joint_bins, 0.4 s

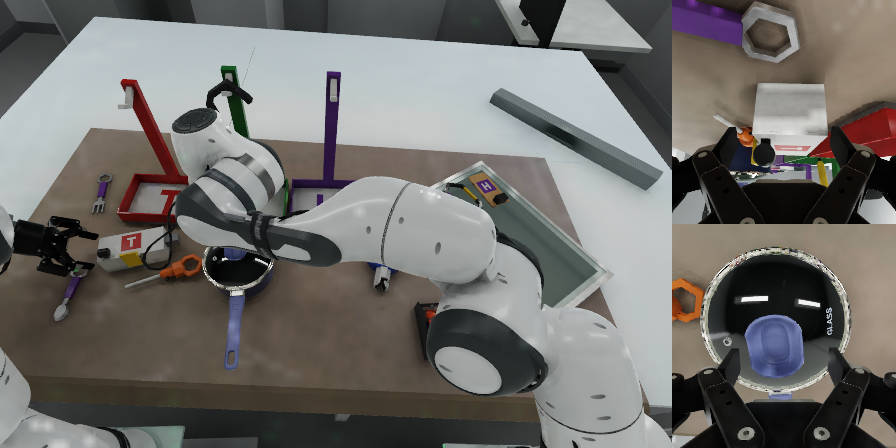R joints 42 40 20 -65 -14 102 56, 415 204 157, -1 -1 -100, 10 -100 1, 76. L joints -16 17 56 -129 -55 101 -33, 428 576 58, 20 -69 -70, 95 31 -3, 88. Camera 5 0 851, 57 -2 -82, 4 -100 5

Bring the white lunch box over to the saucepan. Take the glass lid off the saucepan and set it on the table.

128 129 127 124 128 133 128 222 127 130 125 125 123 132 130 255
